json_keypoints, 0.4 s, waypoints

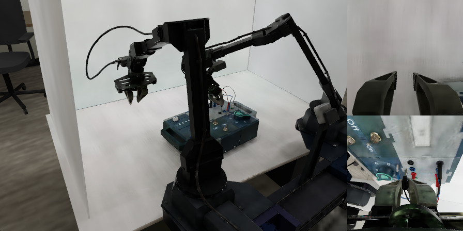R 310 -73 141, -29 -57 -77, 95 -23 -19, 7. L 462 226 177, 32 -2 -95, -7 -100 0, 25. Camera -363 627 672, 69 -49 -53, -58 -82 0
{"right": {"points": [345.3, -4.5, 233.1, 297.3, -69.6, 143.4, 322.9, -75.8, 138.3]}, "left": {"points": [423.8, 229.0, 290.7, 460.2, 204.3, 176.8, 463.5, 248.6, 176.9]}}

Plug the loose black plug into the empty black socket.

{"right": {"points": [348.8, -4.2, 232.0, 305.9, -70.8, 141.3, 325.0, -75.6, 138.0]}, "left": {"points": [423.9, 229.1, 290.7, 460.3, 204.4, 176.9, 463.5, 248.2, 176.9]}}
